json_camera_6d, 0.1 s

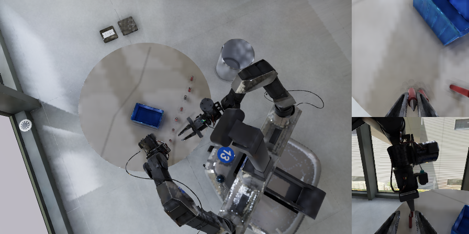R 28 88 923, -81 58 12, -56 -81 16, 22. L -88 168 998, -13 5 99, 75 -65 13, 12. Camera 1508, 0 -19 -98
{"right": {"position": [0.028, 0.088, 0.923], "rotation": [-0.190, -0.063, -0.980, -0.560, -0.813, 0.161], "gripper": 0.022}, "left": {"position": [-0.088, 0.168, 0.998], "rotation": [-0.646, -0.762, -0.047, 0.753, -0.646, 0.127], "gripper": 0.012}}

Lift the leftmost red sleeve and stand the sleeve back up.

{"right": {"position": [0.028, 0.088, 0.923], "rotation": [-0.190, -0.063, -0.980, -0.560, -0.813, 0.161], "gripper": 0.021}, "left": {"position": [-0.089, 0.183, 0.995], "rotation": [-0.639, -0.767, -0.052, 0.757, -0.640, 0.133], "gripper": 0.000}}
